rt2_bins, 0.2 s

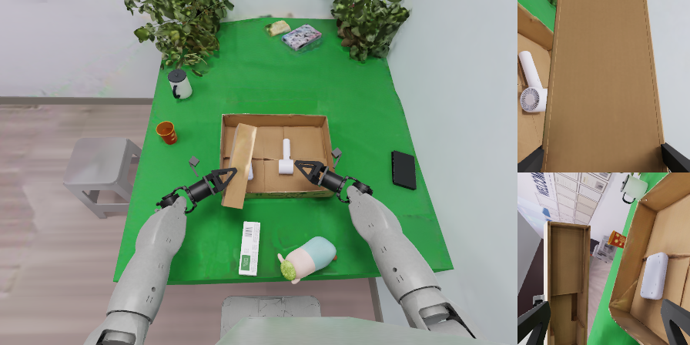R 571 -81 183, 54 84 -5, 32 -26 -91, 89. L 535 145 206, 54 -84 1, -37 -22 90, 73. Base. Head 0 63. Camera 161 60 946, 45 0 -89, 0 -100 0

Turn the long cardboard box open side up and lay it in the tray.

0 114 120 137 163 125 139 2 119 87 131 92 136 133 62 128 128 128 128 128
